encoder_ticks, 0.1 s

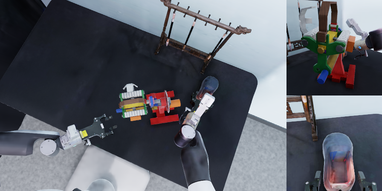R joints 58 35 -91 -65 91 -6 -37, 657 -238 45, 87 -8 -48, -9 -100 1, 69. L joints -13 60 72 -119 -38 -13 26, 345 73 122, 78 -58 -23, -59 -81 2, 37. Camera 321 -96 1029, 21 11 -97, 48 -88 0
2708,2451,1011,1305,3080,1981,1632,69,1905,2736,2863,689,1619,1904,2349,37

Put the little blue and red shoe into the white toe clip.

2707,2431,1012,1341,3082,1981,1648,69,1905,2736,2863,689,1619,1904,2349,38
